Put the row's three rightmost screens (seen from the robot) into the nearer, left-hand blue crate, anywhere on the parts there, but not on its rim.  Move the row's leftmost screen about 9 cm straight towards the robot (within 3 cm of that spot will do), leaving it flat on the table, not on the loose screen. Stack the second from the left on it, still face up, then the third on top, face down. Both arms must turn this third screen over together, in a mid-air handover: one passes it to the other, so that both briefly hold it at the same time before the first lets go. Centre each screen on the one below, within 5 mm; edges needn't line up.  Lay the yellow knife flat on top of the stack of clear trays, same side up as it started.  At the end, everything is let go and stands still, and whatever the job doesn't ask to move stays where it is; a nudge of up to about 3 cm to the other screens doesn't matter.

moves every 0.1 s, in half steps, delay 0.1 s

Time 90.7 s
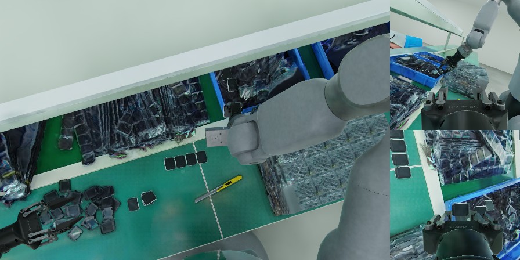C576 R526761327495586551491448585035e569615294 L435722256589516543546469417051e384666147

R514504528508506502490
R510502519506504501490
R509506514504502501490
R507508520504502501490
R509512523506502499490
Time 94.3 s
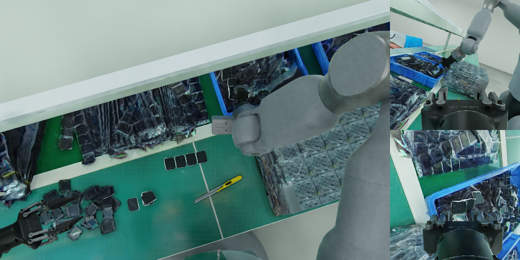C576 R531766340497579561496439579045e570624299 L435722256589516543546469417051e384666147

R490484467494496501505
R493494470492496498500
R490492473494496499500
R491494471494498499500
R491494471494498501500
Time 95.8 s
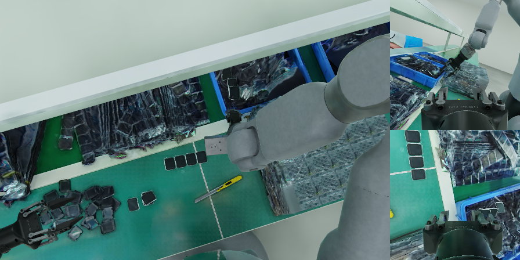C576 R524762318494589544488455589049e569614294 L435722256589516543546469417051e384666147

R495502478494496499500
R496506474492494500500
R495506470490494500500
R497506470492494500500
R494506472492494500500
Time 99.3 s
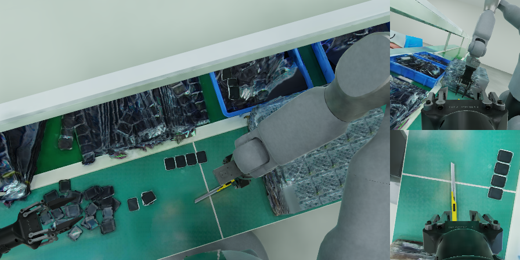C576 R525781282488599498455497589039e573627300 L435722256589516543546469417051e384666147

R499506494498496500500
R499506494498496501500
R502506492498496501500e512512503
R504508493
R502508492496498499500
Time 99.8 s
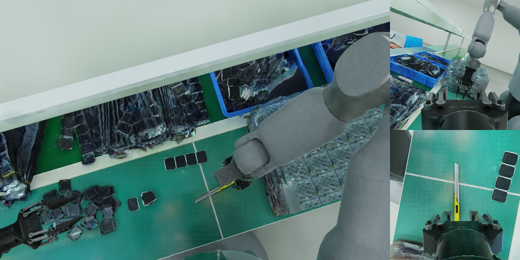C576 R525782280488599495452498588039e573628301 L435722256589516543546469417051e384666147

R499506494
R501506494498498500500
R501504496
Re510506500
Re510504500
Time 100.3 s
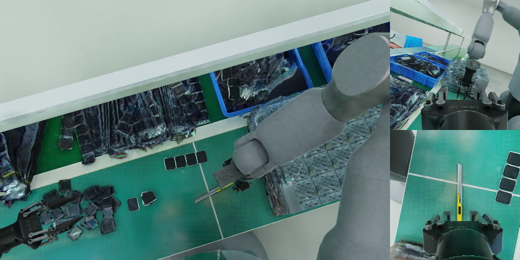C576 R525783278488599493451500587039e573630301 L435722256589516543546469417051e384666147

hold
hold
hold
R498512500
R497522497
R497528497
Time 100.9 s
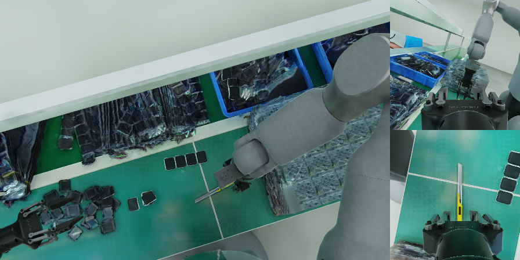C576 R525786278488599493451500587039e574632302 L435722256589516543546469417051e384666147

R497522497
R498520500
R500518502e507524506
R500516502e509522504
R500508500500500502461
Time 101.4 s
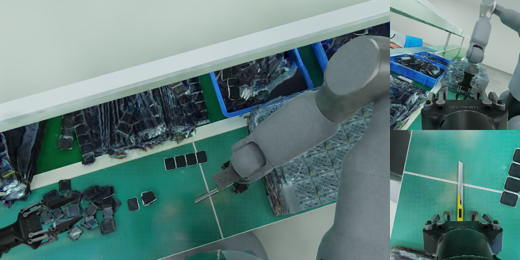C576 R525790278488599493451500587039e573637304 L435722256589516543546469417051e384666147

R500504500500500502461
R500502500500500500473
R502500500500500500488
R502500500500500500488
R502500500500500500488
R502468500
R502436500
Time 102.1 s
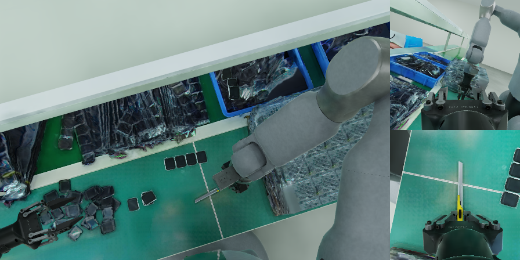C576 R525790278488599493450500587012e574638304 L435722256589516543546469417051e384666147

R498450501
R496482501
hold
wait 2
R500470500
R500442500
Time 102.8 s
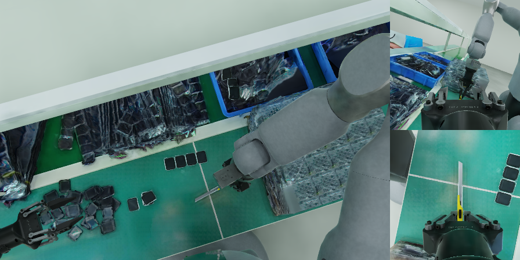C576 R525781278488599492451501587012e578627299 L435722256589516543546469417051e384666147

R496408507
R496388507
R495378511
R496380509
R503382511
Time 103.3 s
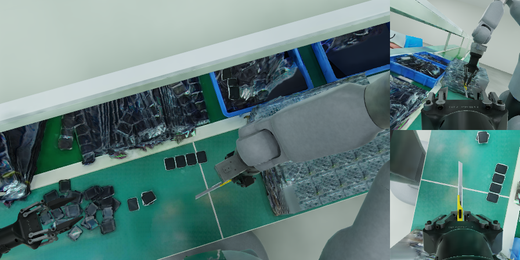C576 R525758278488599492451501587012e585610288 L435722256589516543546469417051e384666147

R511382515e549420399
R517424516e535448424
R523466516
R529488509500504500490
R527488508
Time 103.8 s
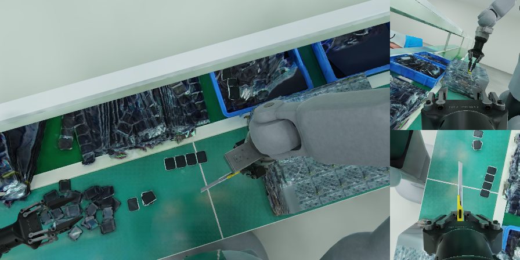C576 R529739281488599493451500587012e594597270 L435722256589516543546469417051e384666147

R527488508
R527488508
R527488508
R523488508
R523494508500502500490
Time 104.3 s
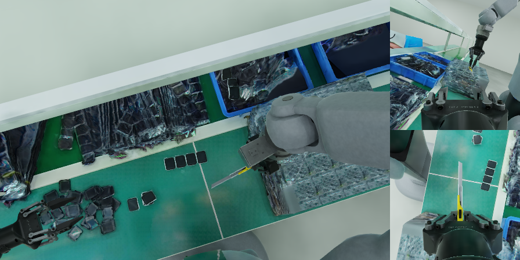C576 R535736283488599493451500587012e600596265 L435722256589516543546469417051e384666147

R525500508
R529502509500504500490
R528500511
R528500511
R528500511
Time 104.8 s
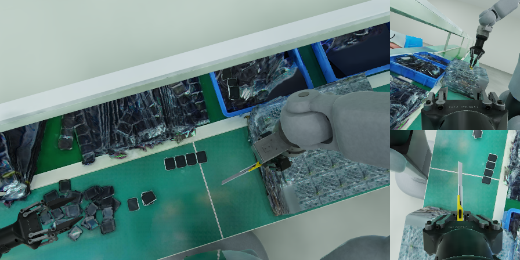C576 R542736285488599493453500588012e605596261 L435722256589516543546469417051e384666147

R529502509
R529502509500504500490e528510486
R529500509e528512486
R528500511
R528500511
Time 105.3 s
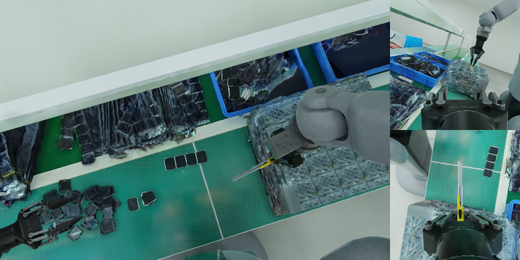C576 R549736287488599493454501589012e610598257 L435722256589516543546469417051e384666147

R528502511
R528502511500504500490
R531500509
R531500509
R528500511
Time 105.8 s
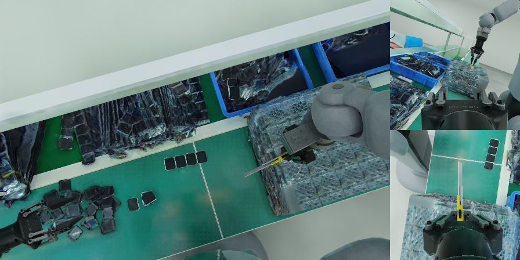C576 R556737289488599493455501589012e614599254 L435722256589516543546469417051e384666147

R528502511502502500490
R528502511e522512485
R529500509500504500490e522512485
R529500509
R528502511
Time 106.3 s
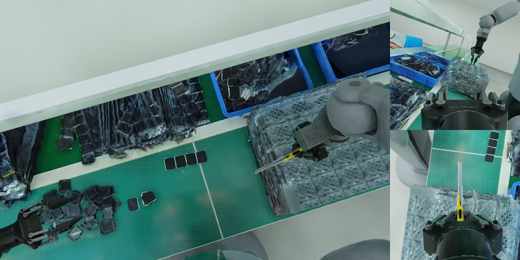C576 R564737291488599494457500590012e618600250 L435722256589516543546469417051e384666147

R528502511
R530500511500502500490
R531500509
R529502509500504500490
R529502509
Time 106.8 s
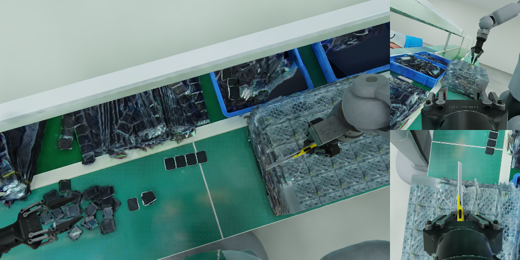C576 R571737293488599494458501591012e620601248 L435722256589516543546469417051e384666147

R530500511
R530500511
R530502511502502500490e516510485
R531502509e516510485
R529500509500504502490
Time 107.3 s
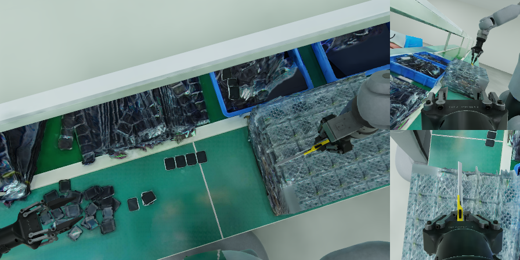C576 R578738295488599494459500591012e623602245 L435722256589516543546469417051e384666147

R529500509
R528506511
R529508509
R527510508
R523508508500502500490
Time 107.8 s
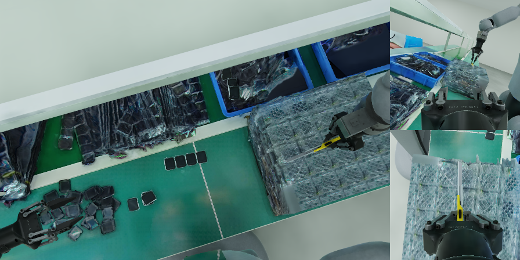C576 R585739297487599494460500592012e625604244 L435722256589516543546469417051e384666147

R521508507
R519508505
R518508504
R515506506500502500490
R515506506
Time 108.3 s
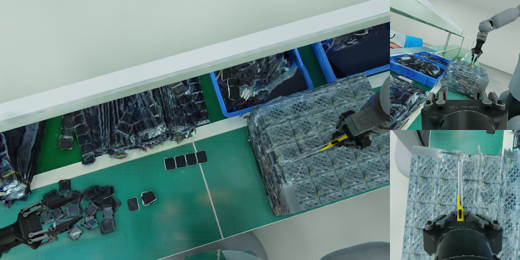C576 R589741298487599494461501592012e626605244 L435722256589516543546469417051e384666147

R513506505
R510504502
R506506501
R503510503
R501512502
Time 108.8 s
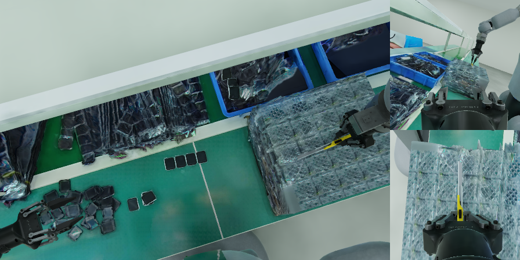C576 R592742299487599494461501592012e626606244 L435722256589516543546469417051e384666147

R502510500
R501510502
R501510502
R501510502
R501508502
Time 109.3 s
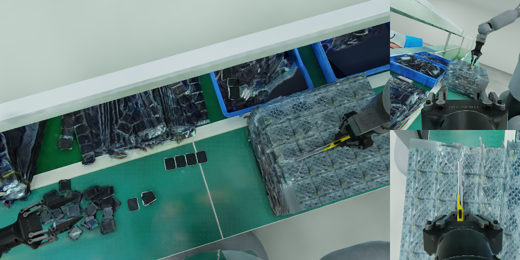C576 R592744299487599494461501592012e627607245 L435722256589516543546469417051e384666147

R501510502
R501510502
R500510502
R500506502502502500524
R500502502502502500524
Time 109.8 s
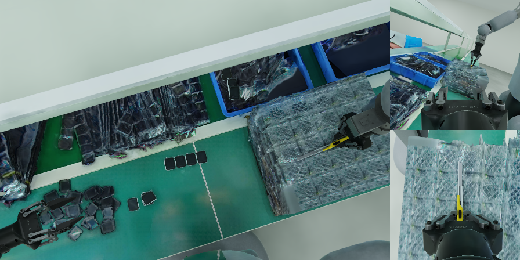C576 R592746299487599494461501592013e627608247 L435722256589516543546469417051e384666147

R500500500500500500520
R500500500500500500506
hold
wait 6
R503472503
R507446504
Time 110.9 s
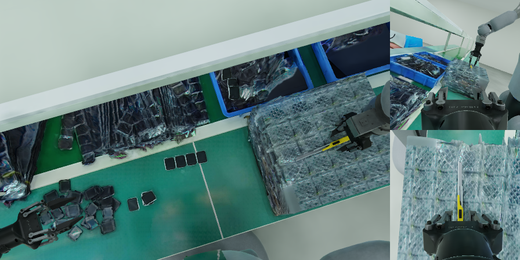C576 R592745299487599494462501593034e627607245 L435722256589516543546469417051e384666147

R511430507
R513430505
R509458504
R505486503
hold
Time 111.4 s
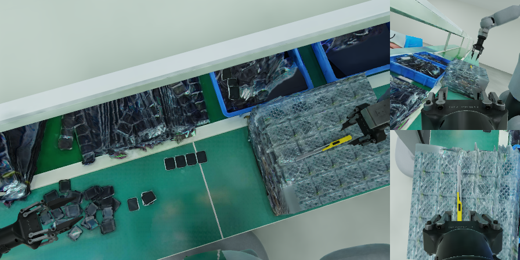C576 R594733300487599495462500592034e625602238 L435722256589516543546469417051e384666147

hold
hold
hold
hold
hold
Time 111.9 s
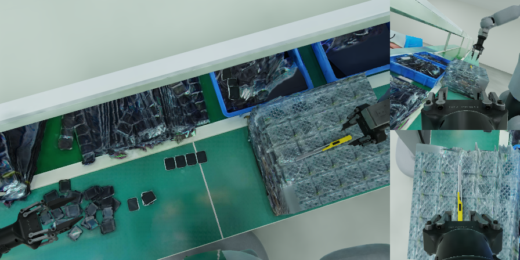C576 R594733300487599495462500592034e625602238 L435722256589516543546469417051e384666147

hold
hold
hold
hold
hold
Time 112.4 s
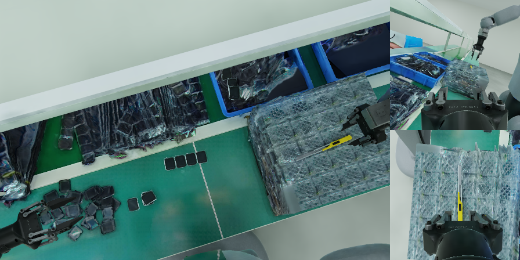C576 R594733300487599494462500592034e625602238 L435722256589516543546469417051e384666147

hold
hold
hold
hold
hold
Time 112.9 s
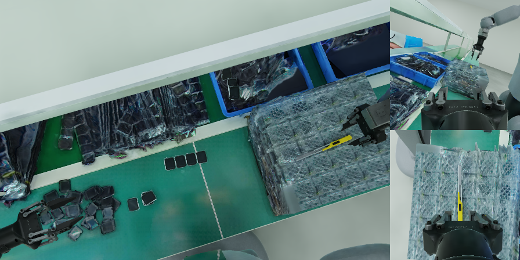C576 R594733300487599494462500592034e624602238 L435722256589516543546469417051e384666147

done
